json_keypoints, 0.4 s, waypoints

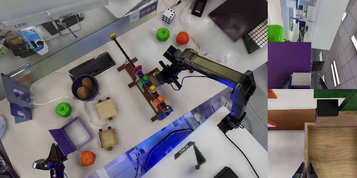R 386 -140 77, 0 50 -87, 99 -10 -5, 3. L 464 454 136, 85 -53 6, 1 13 99, 34. Camera 277 158 1062, 17 -16 -97, -63 -77 1
{"right": {"points": [385.8, -199.9, 180.8, 374.9, -139.3, 77.2, 397.6, -141.5, 76.0]}, "left": {"points": [362.7, 517.0, 128.7, 464.8, 457.4, 162.6, 464.0, 450.1, 109.0]}}

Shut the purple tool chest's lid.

{"right": {"points": [385.3, -200.3, 181.4, 376.9, -139.9, 77.5, 396.8, -142.1, 76.6]}, "left": {"points": [362.8, 516.7, 128.5, 464.6, 455.3, 151.3, 464.1, 451.2, 119.9]}}
